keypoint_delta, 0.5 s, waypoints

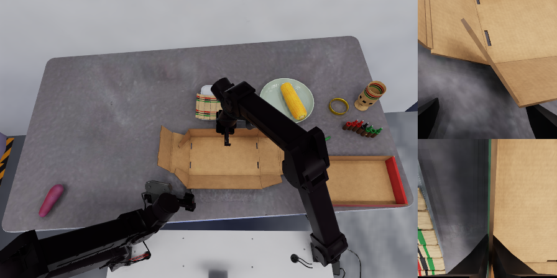R -6 821 397, -26 96 2, -2 1 -100, 2. L -145 851 198, 28 69 67, 96 -16 -23, 79. Camera 878, -5 91 41, 100 5 0

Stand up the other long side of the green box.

R500500500500500497500500506 L473497544547460479550501503
